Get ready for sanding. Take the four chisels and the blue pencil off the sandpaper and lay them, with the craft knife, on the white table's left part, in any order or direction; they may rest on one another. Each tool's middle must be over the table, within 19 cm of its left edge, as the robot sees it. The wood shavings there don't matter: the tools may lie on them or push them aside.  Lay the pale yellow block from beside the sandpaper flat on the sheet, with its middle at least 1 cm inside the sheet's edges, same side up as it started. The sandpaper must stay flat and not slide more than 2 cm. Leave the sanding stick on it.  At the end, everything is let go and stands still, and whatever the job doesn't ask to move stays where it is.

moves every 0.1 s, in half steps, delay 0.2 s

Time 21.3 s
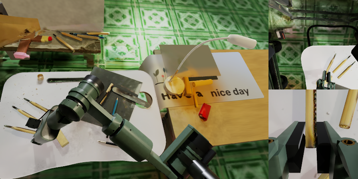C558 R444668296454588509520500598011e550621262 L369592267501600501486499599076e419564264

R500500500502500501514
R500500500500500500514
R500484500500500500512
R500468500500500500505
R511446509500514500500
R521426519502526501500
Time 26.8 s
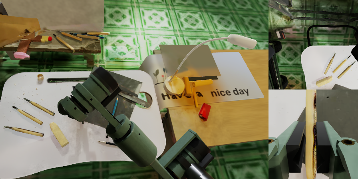C558 R474656320485588545595500532011e548621259 L369592267501600501486499599076e419564264

R437500446499442502490
R434500447499442502490
R433500444499440502490
R431500443500440500490
R427500438500442500490
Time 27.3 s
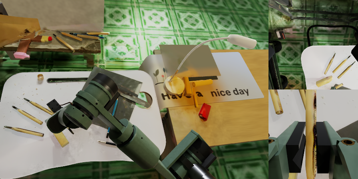C558 R457657305463588529562500578011e549622260 L369592267501600501486499599076e419564264

R422500435497442501490
R426514437497448501490
R429528439499452502490
R456538460500472500490
R480542483500490500490
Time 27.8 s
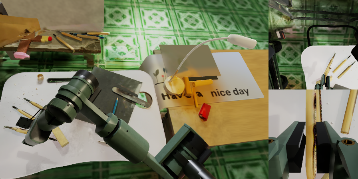C558 R438660290454588507515500599011e545618261 L369592267501600501486499599076e419564264

R493534496
R499524497
R501518498
R500512500
R498506499
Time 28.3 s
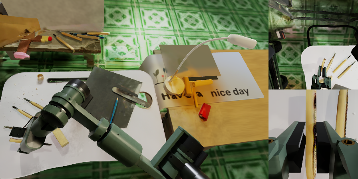C558 R435668288453588505510499599011e543619259 L369592267501600501486499599076e419564264

hold
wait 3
R500500500500500500514
R500498500500500500514
R500484500500500500512
R500470500500500500505
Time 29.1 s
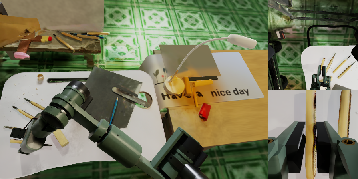C558 R435668288453588505510499599019e543619259 L369592267501600501486499599076e419564264

R515448506500512500500
R527430514500522500500
R563448528500540500500
R594470542500556500500
R601492541501560498500
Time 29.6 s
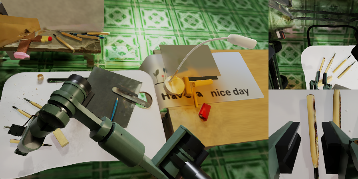C558 R441654289453588512527501596022e545619260 L369592267501600501486499599076e419564264

R593500539503558499500
R590502537500558500500
R588502536500560500500
R584500536501560498500
R582500535501560498500
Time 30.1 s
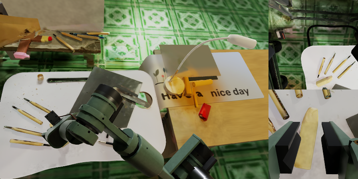C558 R468654301470588537579501562022e552626257 L369592267501600501486499599076e419564264

R585500534500560500500
R586500532500560500500
R591500535501560498500
R596500538501560498500e511496513
R596504538500554500500e520496517
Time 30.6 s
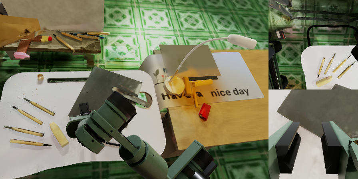C558 R489654310493588547599501515022e554628255 L369592267501600501486499599076e419564264

R595508540501548498500
R564520526500532500500
R534532513500516500500
R514522504500506500500
R504506500
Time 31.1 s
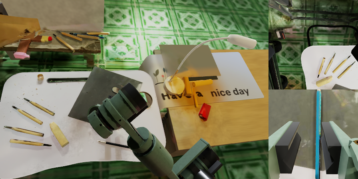C558 R508659316509588546598501479022e557629256 L369592267501600501486499599076e419564264

hold
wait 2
R502520501
R502540501
R504540498
R504532498
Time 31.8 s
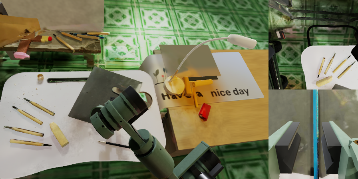C558 R508663317509588546598501478022e559631254 L369592267501600501486499599076e419564264

R502522501
R502516501e512500507
R500506500e508498510
hold
hold
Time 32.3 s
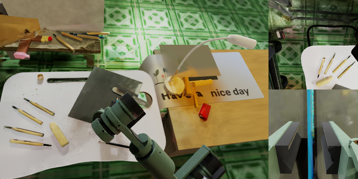C558 R509669317510588546597501478022e562633253 L369592267501600501486499599076e419564264

hold
R500500500500500500477
R500500500500500500477
R500502500500500500487
R500500500500500500495
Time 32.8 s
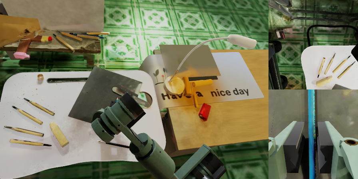C558 R509668317510588546597501478006e562633253 L369592267501600501486499599076e419564264

R500500500500500500495
R500500500500500500495
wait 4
R500484500
R500470500
R480454486498484499495
R459434478500470500495
R430454465502454501495
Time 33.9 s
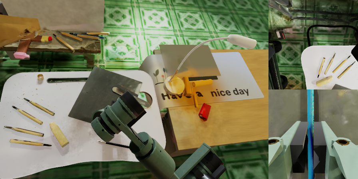C558 R508664316509588546598499483006e561632254 L369592267501600501486499599076e419564264

R407480452500442500495
R407492449500438500495
R415498452499438502495
R418500454499438502495
R424500455500440500495
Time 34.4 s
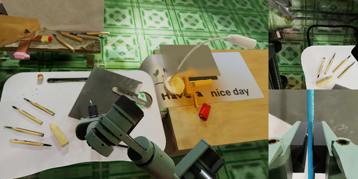C558 R484657303482588543592500539006e559629257 L369592267501600501486499599076e419564264

R424500455500438500495
R423500457499438502495
R422500456499438502495
R423500457500440500495
R416498453500440500495
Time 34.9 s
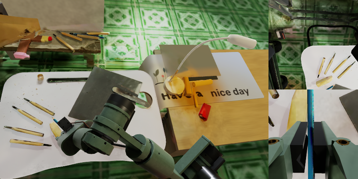C558 R464657291461588525554500584006e558626260 L369592267501600501486499599076e419564264

R413498451499438502495
R411512447499442502495
R412526448498446499495
R443540464498466499495
R471544483499488502495e485512475
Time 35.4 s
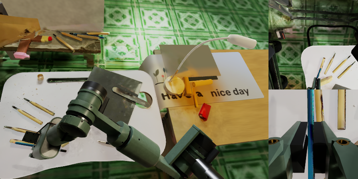C558 R442661279453588502504500600006e552622262 L369592267501600501486499599076e419564264

R491538492e495518476
R498528496
R500518500
R500514500
R500508500
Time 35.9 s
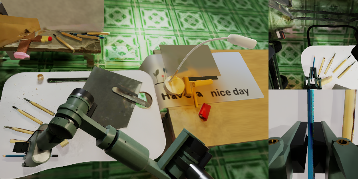C558 R439668277452588500500501600006e549622259 L369592267501600501486499599076e419564264

hold
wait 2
R500500500500498500519
R500498500500500500519
R500484500500500500516
R500470500500500500505
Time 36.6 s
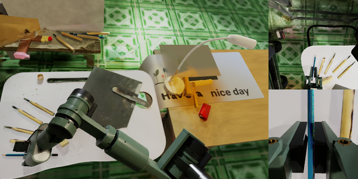C558 R439669277453588500500500600019e549622260 L369592267501600501486499599076e419564264

R517448503
R530430504
R576448513500506500500
R617472518500508500500
R637494521501510498500e593544497
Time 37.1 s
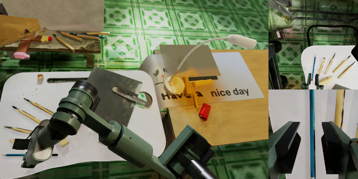C558 R446655278452588502502499600023e554622262 L369592267501600501486499599076e419564264

R637500521500510500500e594546486
R636504518498510499500
R638504519498512499500
R636502518500510500500
R638502519500510500500
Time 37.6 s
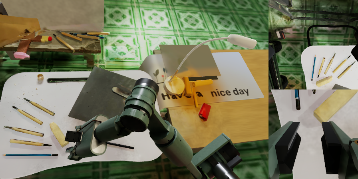C558 R482655284453588506511499599023e578630261 L369592267501600501486499599076e419564264

R624508518500508500500
R612512515500506500500
R572524508
R539534505498502499500
R513520501
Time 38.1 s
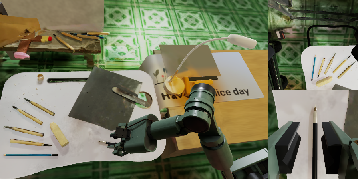C558 R512657288453588509518499598023e601634257 L369592267501600501486499599076e419564264

R504506500
hold
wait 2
R497518501
R493538503
R495538501500498500500
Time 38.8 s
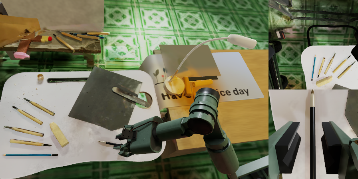C558 R512662288453588508517500598023e606636253 L369592267501600501486499599076e419564264

R498534499
R500522500
R500514500
R500508500
hold
